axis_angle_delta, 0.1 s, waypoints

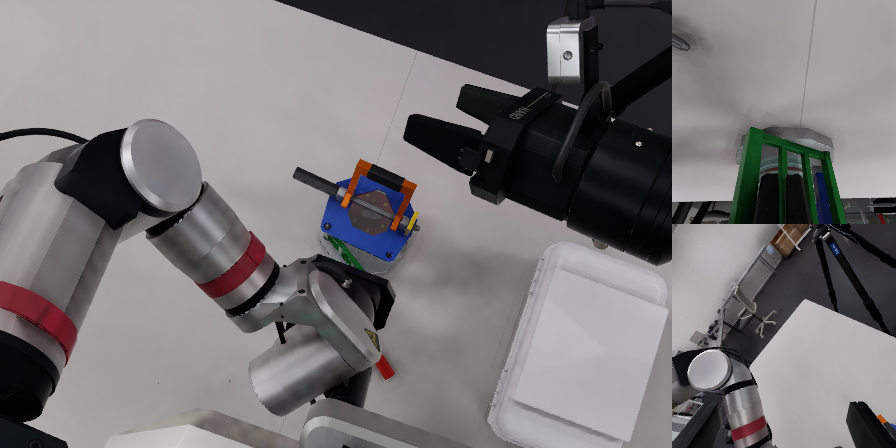R 365 -5 461, 16 94 -31, 62 -34 -71, 87. L 257 32 70, 43 -1 -90, 1 100 0, 3. Camera 165 19 1067, 15 5 -99, 33 -94 0

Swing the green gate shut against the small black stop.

right position: 0.0 0.0 -0.1; rotation: -0.57 -0.47 0.67 0.3; gripper: 8.8
left position: 0.4 -0.5 0.0; rotation: -0.31 -0.93 -0.19 0.4; gripper: 0.2
